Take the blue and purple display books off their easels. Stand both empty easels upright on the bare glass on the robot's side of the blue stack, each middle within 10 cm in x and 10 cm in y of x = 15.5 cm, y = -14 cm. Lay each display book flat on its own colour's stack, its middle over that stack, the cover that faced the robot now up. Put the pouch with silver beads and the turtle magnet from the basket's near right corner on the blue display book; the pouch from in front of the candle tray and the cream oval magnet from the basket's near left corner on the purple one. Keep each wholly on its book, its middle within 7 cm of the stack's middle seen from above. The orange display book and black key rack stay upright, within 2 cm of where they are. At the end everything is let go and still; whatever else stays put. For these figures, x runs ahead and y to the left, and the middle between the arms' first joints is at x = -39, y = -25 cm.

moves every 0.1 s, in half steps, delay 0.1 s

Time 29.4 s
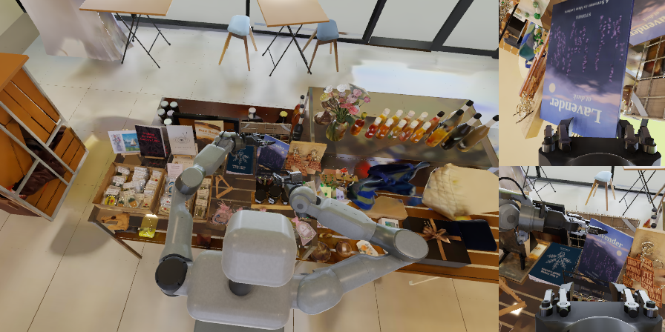C558 R546768409483565575598500522054e637715308 L543793476589532532458533584061e445740372

L486504505500500500487
L470506510500502500487
L461508513500502500479
L458508514502500501486
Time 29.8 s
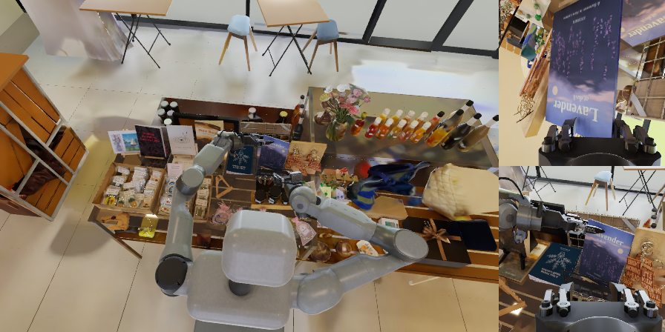C558 R546768409483565575598500522054e637715308 L540794477590532531459534585048e445741372

L463508507502500501482
L463506503499500502488
L461508499499500502485
L464506496502500501490
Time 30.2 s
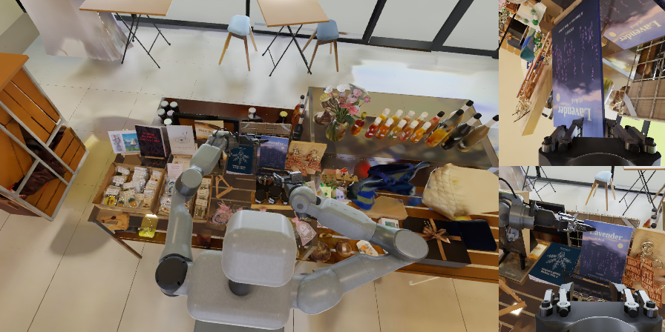C558 R546768409483565575598500522054e637715308 L534795477590532530460534585029e444742372

L469504492502500501487
L470504490500500503490
L471504489499502502488
L472504487500502500490e474480498
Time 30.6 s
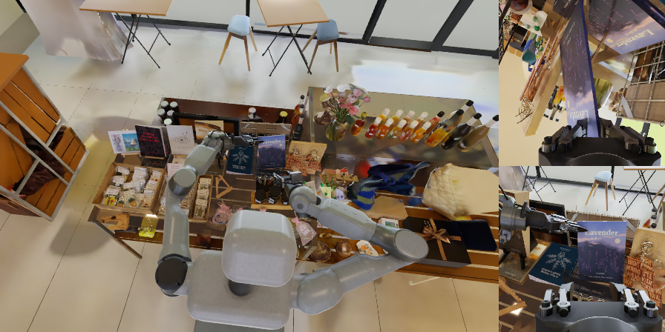C558 R546768409483565575598500522054e637715308 L529795475590532529460534585018e438741371

L472504487502500501490e471476499
L472508484501500506492
L480502490500500503488
L487498498499500502491
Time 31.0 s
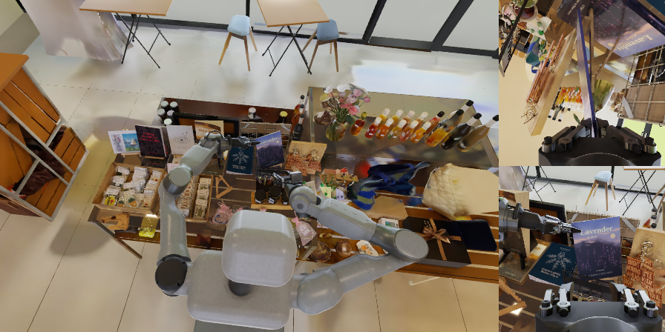C558 R546768409483565575598500522054e637715308 L525795472591531529461533586008e433737371

L490500503499500502495
L492500501499500502495
L493500503502500501495
L496500502
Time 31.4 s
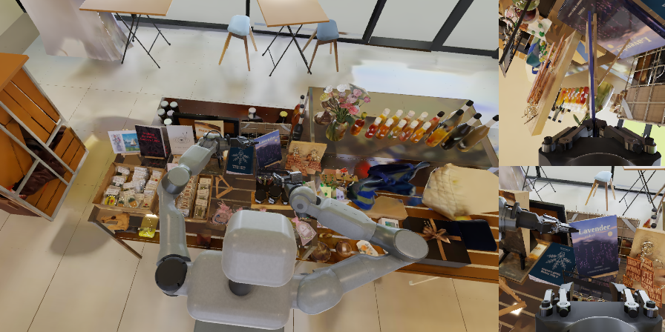C558 R546768409483565575598500522054e637715308 L524795472590532528461533586005e432737371

L496500502
L496500502
L496500502
L497500500
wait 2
L489482502
L479462502
L455434494
L439416485
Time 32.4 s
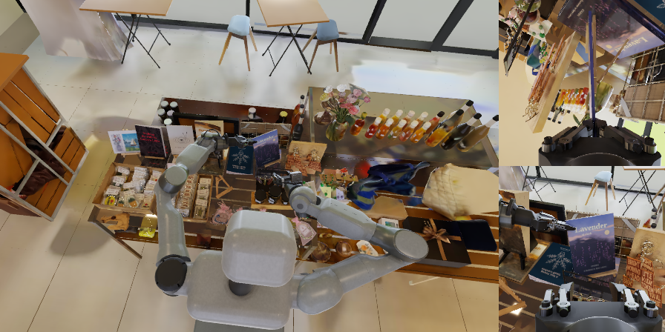C558 R546768409483565575598500522054e637715308 L520792472590533528461533586005e427733370

L423404476483482490496
L421400470465464480496
R500500527496498499500 L428408446458458472496
R502500556492496497500 L439422431454458472496
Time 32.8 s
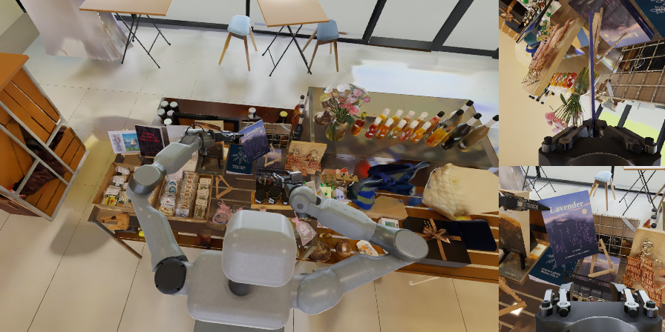C558 R546768409483565574598500522054e636714309 L501775470585532541448549570005e406721360

R506498601486494495500e463454557 L445452413446452468496e388470399
R503498626480490493500e444438578 L446468404441444465496
R510492646480490490500 L450484392440442464496
R505492647479490492500 L449490389440442464496
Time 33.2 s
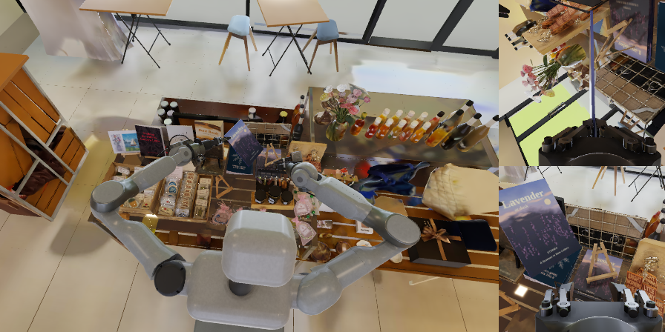C558 R547769428481574564596500528054e628706319 L484769456571535561443580519005e383716340

R500510636480492493500e361360582 L449482394440442464496
R508520629482492487500 L446482397441442465496
R506544611491496486500 L449480406446444468496
R500570596500500490500e389496575 L453484414450448471496
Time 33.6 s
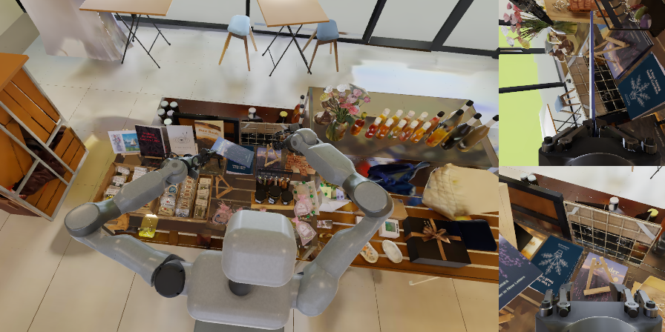C558 R547772453478583552594503534054e605688335 L470769436550551570470586459005e372718322

R480612565e421534568 L469482440466466478496
R485632548496498495500 L481484464481480486496
R484602533 L493488485492490494496
R488574521 L502488497
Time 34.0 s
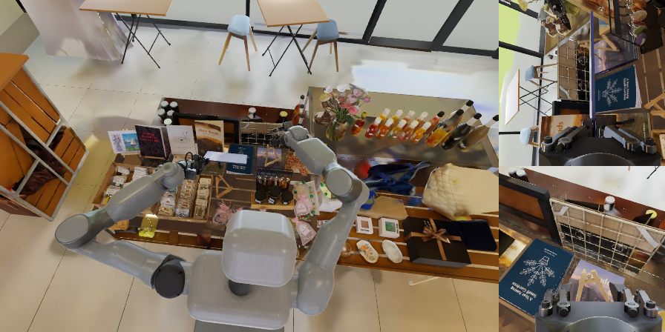C558 R545790467480583551594501535054e590691347 L463768425540562568493576435005e368719315

R493534510 L504490501
R495514504e485500507 L504492501
R496504499e489494502 L504492501
L504494501
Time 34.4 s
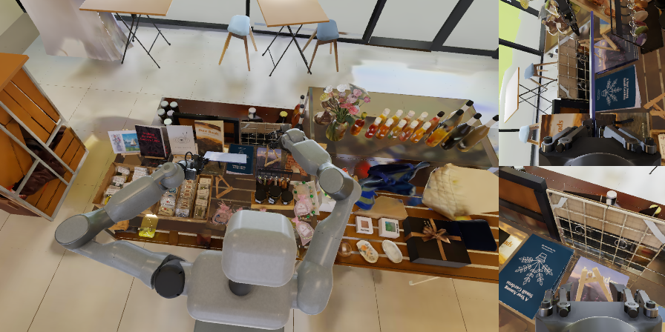C558 R544797469480584551594501535054e587696351 L463768425540562568494576435005e368719315

R496498502 L502496501
hold
hold
hold
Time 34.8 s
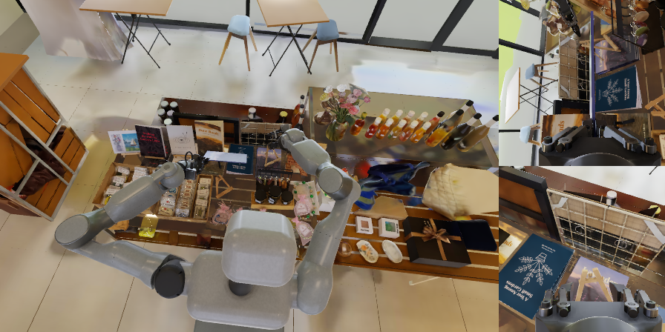C558 R543797469480584551594501535054e586696351 L463767425540561568494576435005e368719315

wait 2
R497516508500502500500
R494532518
R488552526500504500500
R483562530498504499500
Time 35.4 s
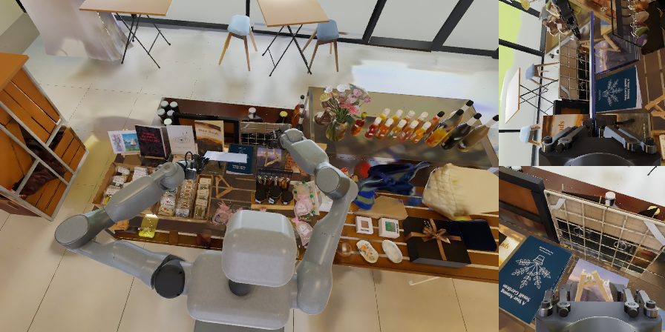C558 R543800472481583552594500534054e584698353 L463767425540561568494576435005e368719315

R484558525
R484552523500502500500
R490540517
R493532513
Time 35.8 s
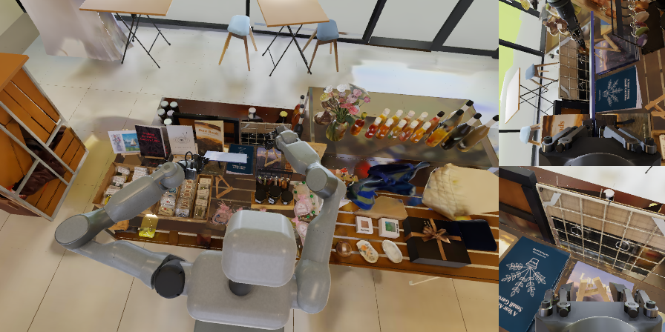C558 R541810477483583552595500532054e578707357 L463767425540561568494576435005e368719315

R495518506497500500460
R498510503498500499460
R499504502500500500460
R498504499500500500464
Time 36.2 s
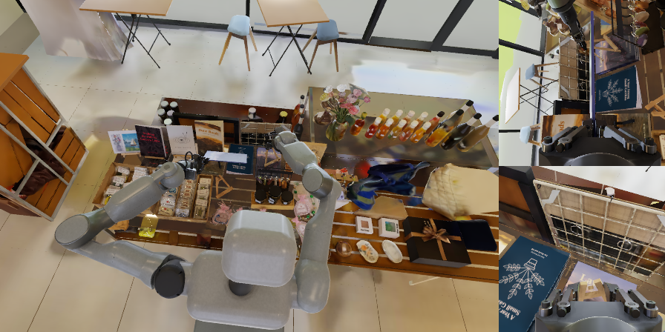C558 R540812479483584552595500532037e576710359 L463767425540561568494576435005e368719315

R501504498500500500464
R501504498500500500464
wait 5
R500480497
R500456497
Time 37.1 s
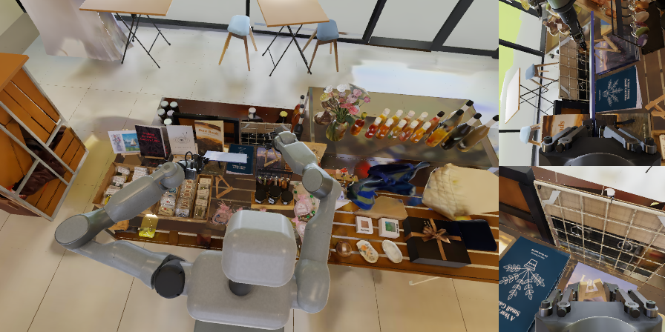C558 R540812479483584552595500532037e577709359 L463767425540561568494576435005e368719315

R493416485
R490382480
R486360472
R485356469
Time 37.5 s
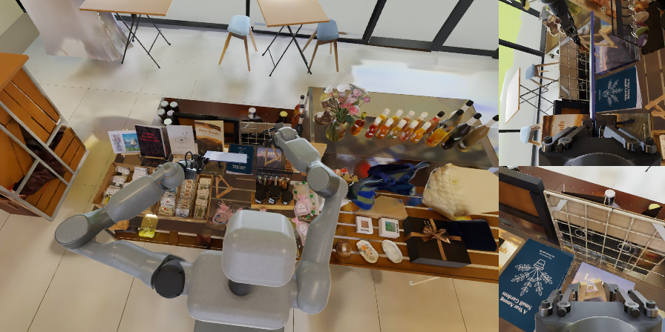C558 R538799474483585551595500532037e579700355 L463767425540561568494576435005e368719315

R485356467
R483356465
R484366457
R485376449e479398433
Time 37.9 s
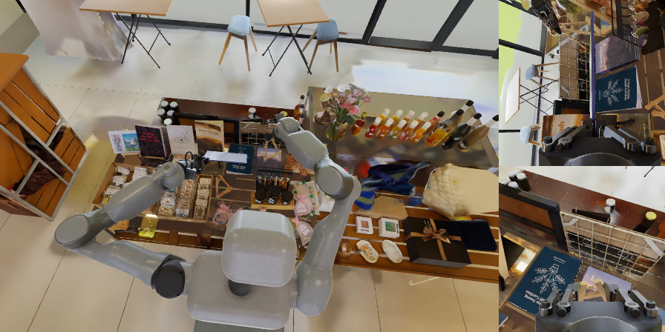C558 R535775466482584551595501532037e582684346 L463767425540561568494576435005e368719315

R495410425
R496434406
R503464384 L520506517
R510478377 L539510535
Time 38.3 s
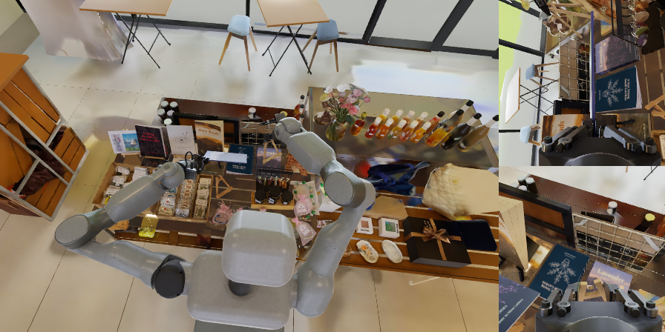C558 R533761450483584551595500532037e584668332 L464767426540561568494576436005e369719317

R528488377500502500490 L564522561
R541492382500504500490 L579528582
R563496393502506501490e576486402 L587530591
R575502396500506503490e581498398 L586532592e589472606
